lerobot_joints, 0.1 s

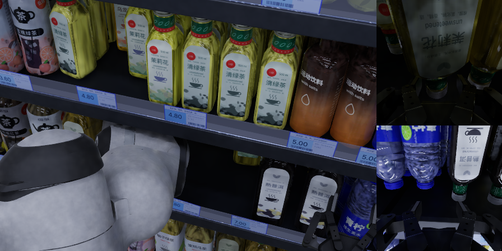R joints -102 43 39 -158 113 94 -68, 419 -418 155, 97 -6 24, 7 100 0, 56. L joints -80 77 57 -114 105 121 -57, 686 103 161, 89 24 38, -27 96 3, 56. Camera -116 -291 809, 68 21 -70, 30 -95 0
{"right_j1.pos": -101.7, "right_j2.pos": 43.3, "right_j3.pos": 38.8, "right_j4.pos": -157.6, "right_j5.pos": 113.2, "right_j6.pos": 94.4, "right_j7.pos": -67.7, "right_grip.pos": 66, "left_j1.pos": -80.2, "left_j2.pos": 77.4, "left_j3.pos": 56.6, "left_j4.pos": -113.7, "left_j5.pos": 104.9, "left_j6.pos": 120.6, "left_j7.pos": -57.2, "left_grip.pos": 66}

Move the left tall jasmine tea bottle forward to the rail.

{"right_j1.pos": -101.7, "right_j2.pos": 43.3, "right_j3.pos": 38.8, "right_j4.pos": -157.6, "right_j5.pos": 113.2, "right_j6.pos": 94.3, "right_j7.pos": -67.7, "right_grip.pos": 66, "left_j1.pos": -79.4, "left_j2.pos": 78.0, "left_j3.pos": 56.6, "left_j4.pos": -112.6, "left_j5.pos": 106.1, "left_j6.pos": 120.8, "left_j7.pos": -59.1, "left_grip.pos": 65}
